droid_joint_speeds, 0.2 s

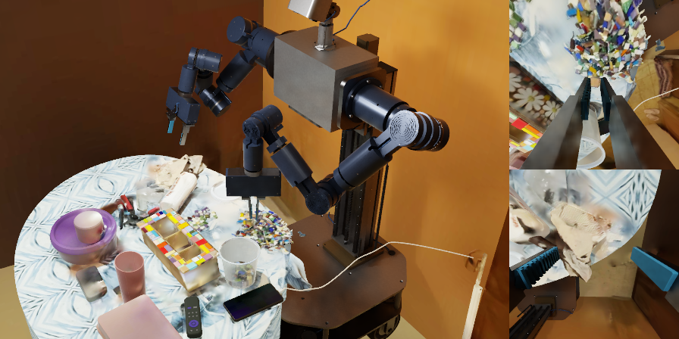R joints 121 -66 60 132 35 -129 -130, 307 -433 130, 28 -1 -96, -1 -100 1, 91. L joints -116 -118 149 -96 -13 132 52, 323 100 123, -1 0 -100, -83 56 1, 12. Camera 1127 1303 1279, -46 -69 -56, -83 56 0

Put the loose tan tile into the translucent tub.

[0.00, 0.00, 0.00, 0.00, 0.00, 0.00, 0.00, 0.01, -0.59, 0.26, -0.64, 0.08, -0.33, 0.10, 0.42, 1.00]
